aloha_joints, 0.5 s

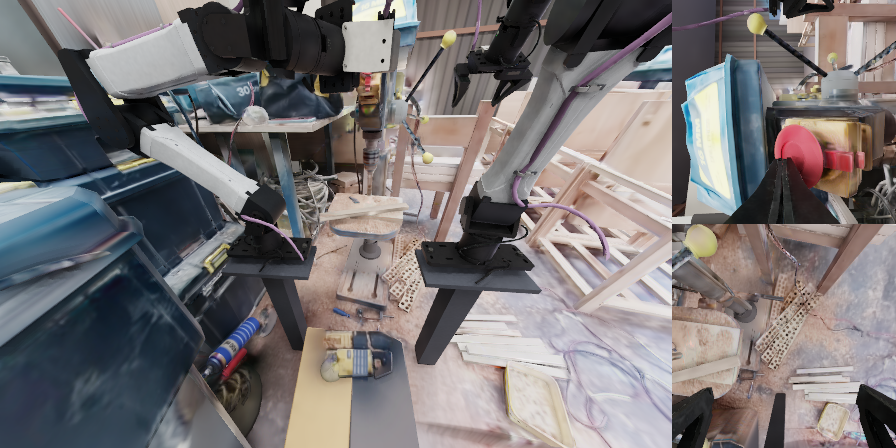R joints -12 75 90 -78 -7 -11, 281 -271 334, 45 3 -89, 1 -100 -2, 90. L joints -94 40 46 -11 -61 85, 134 13 420, 84 -53 -4, -4 1 -100, 0. Camera -324 14 376, 81 12 -58, 11 -99 -6
[-1.634, 0.694, 0.808, -0.198, -1.066, 1.484, 0.00, -0.213, 1.316, 1.565, -1.361, -0.122, -0.193, 1.00]

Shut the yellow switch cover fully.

[-1.603, 0.660, 0.715, -0.165, -1.023, 1.483, 0.00, -0.213, 1.316, 1.565, -1.361, -0.122, -0.193, 1.00]
